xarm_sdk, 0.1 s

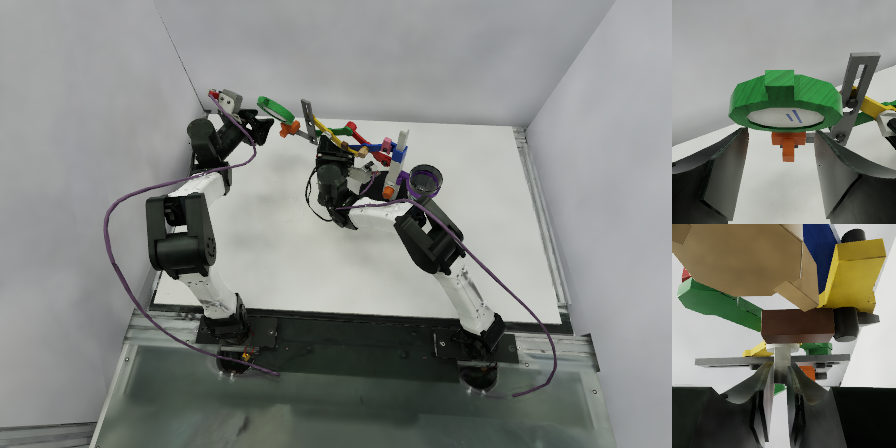R 495 109 186, 100 -7 1, 1 1 -100, 12. L 510 280 257, 87 -49 8, -50 -87 5, 54. Camera -159 42 930, 47 3 -88, 6 -100 0
right.set_servo_cartesian([495.5, 109.1, 186.5, -89.3, 0.3, -94.0])
right.set_gripper_position(104)
left.set_servo_cartesian([510.2, 280.2, 257.4, 31.0, -84.8, 119.4])
left.set_gripper_position(482)

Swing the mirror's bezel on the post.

right.set_servo_cartesian([495.7, 109.2, 186.2, -89.4, 0.3, -93.9])
right.set_gripper_position(0)
left.set_servo_cartesian([510.2, 277.6, 247.1, 44.9, -84.5, 105.5])
left.set_gripper_position(486)
